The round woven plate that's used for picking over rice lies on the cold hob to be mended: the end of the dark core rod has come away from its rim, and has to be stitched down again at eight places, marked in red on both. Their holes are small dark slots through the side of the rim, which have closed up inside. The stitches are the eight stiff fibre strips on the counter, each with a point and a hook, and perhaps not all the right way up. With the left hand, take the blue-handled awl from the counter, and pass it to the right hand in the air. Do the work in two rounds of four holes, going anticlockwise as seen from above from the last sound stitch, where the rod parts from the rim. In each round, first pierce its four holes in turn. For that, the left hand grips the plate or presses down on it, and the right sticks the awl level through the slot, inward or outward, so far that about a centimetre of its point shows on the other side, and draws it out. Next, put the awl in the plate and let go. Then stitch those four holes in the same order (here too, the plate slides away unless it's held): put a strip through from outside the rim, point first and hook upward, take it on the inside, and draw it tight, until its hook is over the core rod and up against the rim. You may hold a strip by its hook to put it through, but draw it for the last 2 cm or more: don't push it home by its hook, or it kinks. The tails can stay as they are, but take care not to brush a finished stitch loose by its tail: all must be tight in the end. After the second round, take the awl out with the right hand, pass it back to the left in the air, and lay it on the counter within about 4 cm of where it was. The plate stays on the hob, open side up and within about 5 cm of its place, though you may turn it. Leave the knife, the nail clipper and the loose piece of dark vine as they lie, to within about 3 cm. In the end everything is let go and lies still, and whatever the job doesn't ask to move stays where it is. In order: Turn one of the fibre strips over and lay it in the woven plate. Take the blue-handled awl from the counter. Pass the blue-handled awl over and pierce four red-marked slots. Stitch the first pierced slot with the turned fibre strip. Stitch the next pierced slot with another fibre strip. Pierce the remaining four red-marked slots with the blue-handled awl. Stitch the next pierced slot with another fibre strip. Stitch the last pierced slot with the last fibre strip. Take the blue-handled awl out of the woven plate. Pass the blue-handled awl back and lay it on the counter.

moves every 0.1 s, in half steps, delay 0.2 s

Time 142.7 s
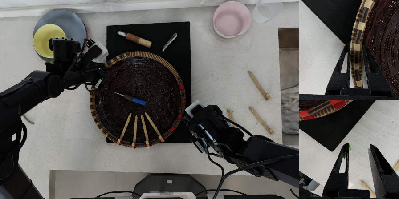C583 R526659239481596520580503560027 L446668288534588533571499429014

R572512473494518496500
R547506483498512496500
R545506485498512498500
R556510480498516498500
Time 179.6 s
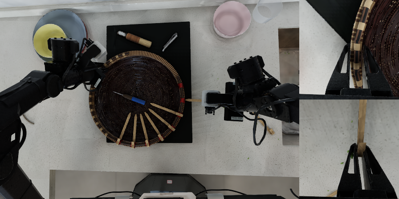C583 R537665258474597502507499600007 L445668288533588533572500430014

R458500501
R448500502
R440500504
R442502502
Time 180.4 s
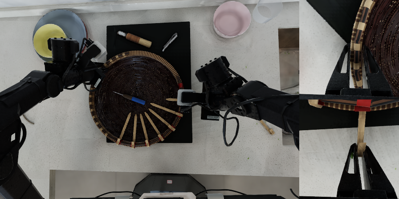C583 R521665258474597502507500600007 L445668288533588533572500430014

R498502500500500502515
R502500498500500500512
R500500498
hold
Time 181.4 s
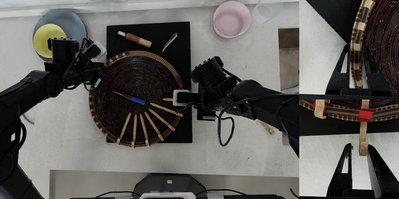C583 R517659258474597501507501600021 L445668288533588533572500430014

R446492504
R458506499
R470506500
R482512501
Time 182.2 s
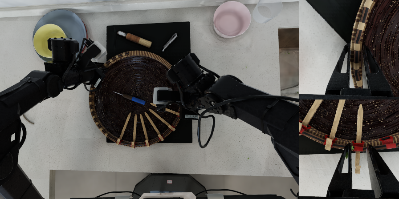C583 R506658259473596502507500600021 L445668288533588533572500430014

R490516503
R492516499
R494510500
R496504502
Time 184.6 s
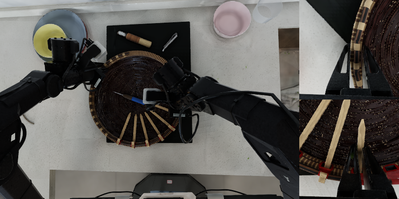C583 R497667260474597501506500600007 L445668288533588533572500430014

R466500502
R472500500
R478500500
R484500501
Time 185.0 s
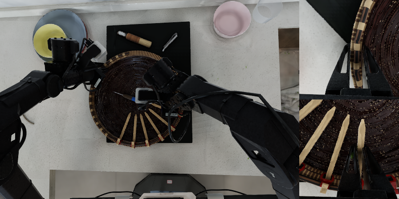C583 R493667260475597501506500600007 L445668288533588533572500430014

R484498501
R484498501502498504514
R484498501502498504512
R486498501502500504508
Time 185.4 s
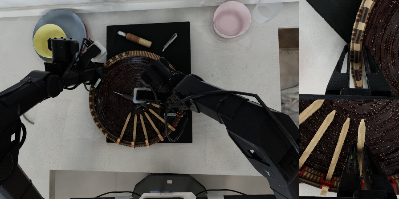C583 R493667260476597501506501600009 L445668288533588533572500430014

R494500500
hold
hold
R500480500
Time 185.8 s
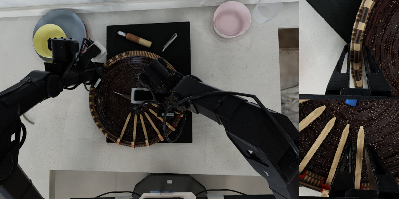C583 R491667260474597501505500600017 L445668288533588533572500430014

R500460502
R537444491500510500508
R573432481502520502508
R592446476502522502505
R585462486506522502500
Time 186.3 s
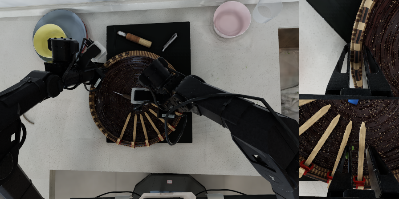C583 R498660256475597501512502599024 L445668288533588533572500430014

R581478486504522502500
R559486486502514500500
R561492486502516500500
R565494486502520502500
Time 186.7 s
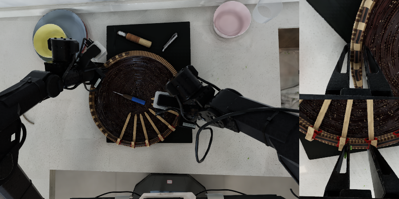C583 R511658253476597504523501597025 L445668288533588533572500430014

R582498480500522500500
R559494486502514500500
R557496486504514500500
R565500484502518502500
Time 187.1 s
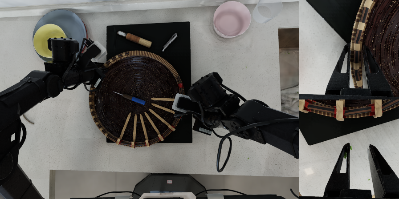C583 R522658250476597507534501594025 L445668288533588533572500430014

R580504477500522500500
R559500486502516500500
R557500486502516500500
R565502484502518500500
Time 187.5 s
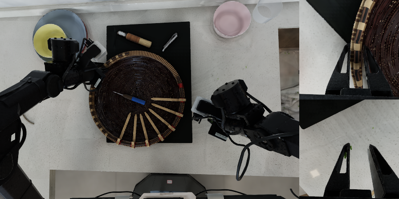C583 R534660246477597510544501590025 L445668288533588533572500430014

R580506477500522500500
R557502484502516500500
R557502484502516500500
R565504482502518500500
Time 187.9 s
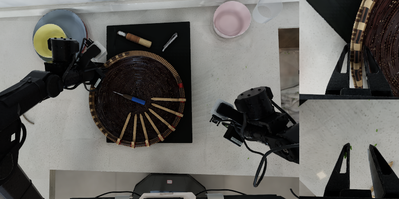C583 R546661243478597513555501583025 L445668288533588533572500430014

R580506477502522498500
R557502484502516498500
R557502484502516498500
R565506482502518500500
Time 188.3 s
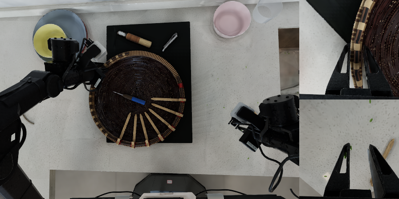C583 R557663240480597515564501577025 L445668288533588533572500430014

R576508477500520498500
R559506482500516498500
R549504485500516498500
R543504487500514500500
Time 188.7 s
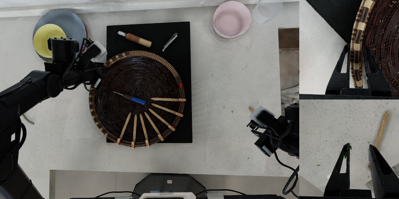C583 R568664237481597518571501571025 L445668288533588533572500430014

R541504487500512500500
R535502490502510498500
R529502490500508498500
R523502492500506500500
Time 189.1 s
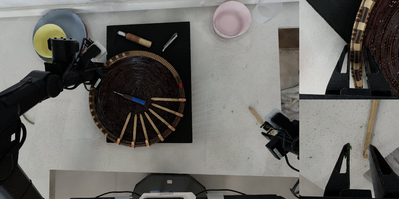C583 R576665235482596519576501565025 L445668288533588533572500430014

R519502493500506500500
R517502491500506498500
R517502491
R517502491500504500500
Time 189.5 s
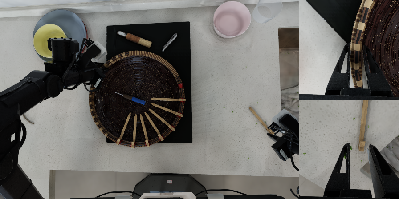C583 R579665234483596521578500563025 L445668288533588533572500430014

R512502495
R506502496
R502502496
hold
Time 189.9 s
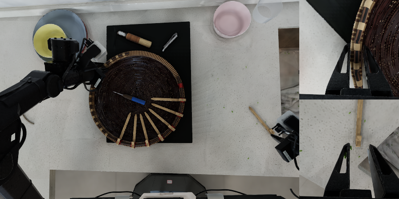C583 R581665234483596521579500562025 L445668288533588533572500430014

hold
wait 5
R500528500
R500556500
R499560490494502502500
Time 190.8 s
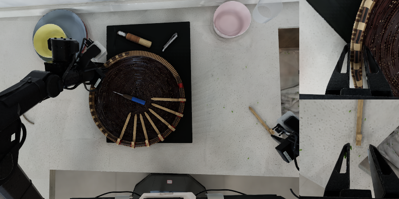C583 R581668235484596524579498562025 L445668288533588533572500430014

R497550486490502501500
R499530492494500500500
R498518496
R498508496498500500475
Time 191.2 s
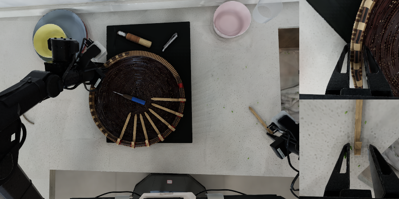C583 R582675234484596522579499561025 L445668288533588533572500430014

R498504496498500500475
R498500498498500500487
R498500500500500500493
R500500502500500500493
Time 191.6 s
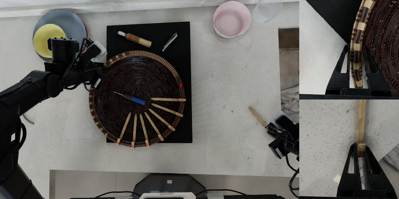C583 R581676233484596521579500561007 L445668288533588533572500430014

R500500500500500500493
R496460504
R494418506500496500493
R477424539506480500493
R465452568514466499493
R451482569508460501493
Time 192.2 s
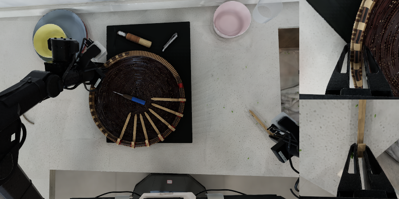C583 R579667233483597517577503564007 L445668288533588533572500430014

R448496561502460500493
R465500538500474500493
R465502538498474500493
R459502543498466500493
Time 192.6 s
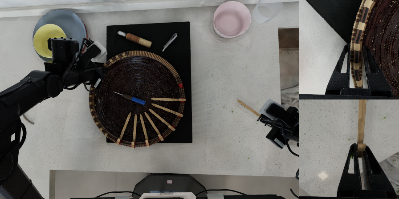C583 R571664245479596517559499581007 L445668288533588533572500430014

R467502540500476502493
R467504538498476502493
R459504543498466500493
R467502540500476500493
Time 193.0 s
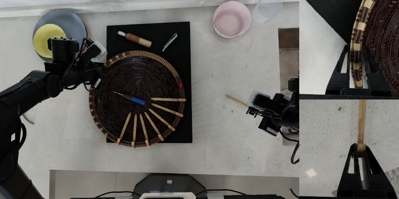C583 R564664253476596510540500592007 L445668288533588533572500430014

R465504538498476500493
R459504543498466500493
R465502538500476502493
R467506538498476500493
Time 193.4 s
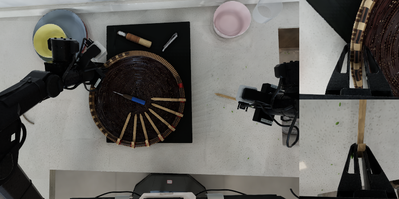C583 R557664260474596507523499597007 L445668288533588533572500430014

R461506543498466498493
R467504540500476500493
R465506538498476500493
R463506538498470500493
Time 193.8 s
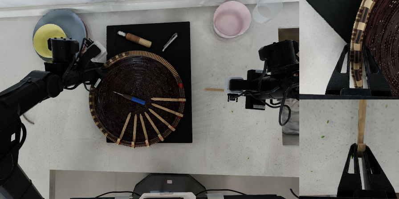C583 R551664268474596503506498600007 L445668288533588533572500430014

R465506540500476502493
R472508528498480500493
R476506526498480500493
R474504528500482500493
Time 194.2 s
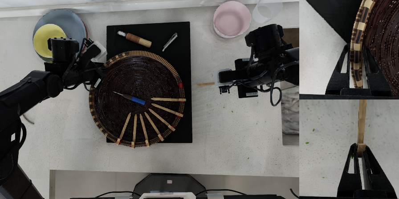C583 R545664274474597497489500599007 L445668288533588533572500430014

R480506523498486500493
R485506517498488500493
R491506509498492500493
R490506503
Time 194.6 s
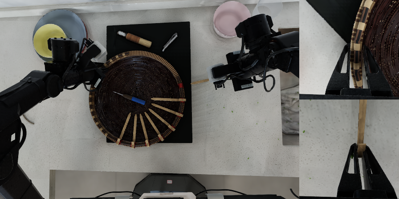C583 R541664279474596495478500597007 L445668288533588533572500430014

R488506501
R484504503500496500493
R486504503
R486504501
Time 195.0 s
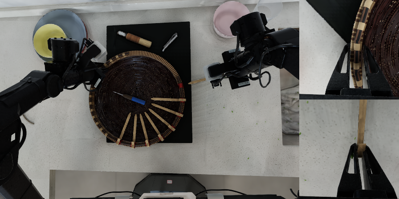C583 R539665279474596494476500597007 L445668288533588533572500430014

R492502499
hold
hold
hold
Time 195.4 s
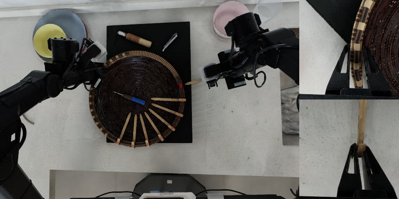C583 R537665279474596493475500597007 L445668288533588533572500430014

R490500499
R480500497
R472500494
R472500494
R466500492
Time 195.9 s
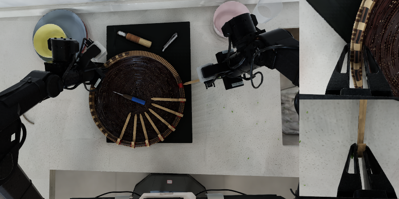C583 R534665278475597493475501597007 L445668288533588533572500430014

R459500489
R447500486
R431502483500496506493
R433502483502496504493
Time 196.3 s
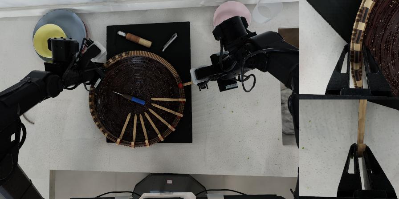C583 R529665276476597493476501597007 L445668288533588533572500430014

R445502486
R463502489
R480502495
R494502500500498500516
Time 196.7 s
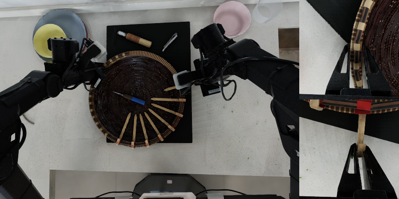C583 R518665273475596493475500597007 L445668288533588533571500430014

R498500500500500500516
R498500500500500500512
hold
hold
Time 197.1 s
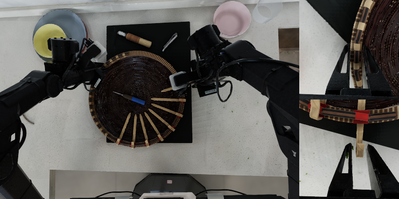C583 R518665274474596494475500597021 L445668288533588533571500430014

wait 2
R490466497
R480432495
R456442493
R446468494
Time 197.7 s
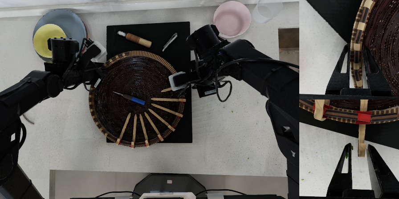C583 R516661272476597492475502597021 L445668288533588533571500430014

R449494488
R459506485
R473506490
R482510493
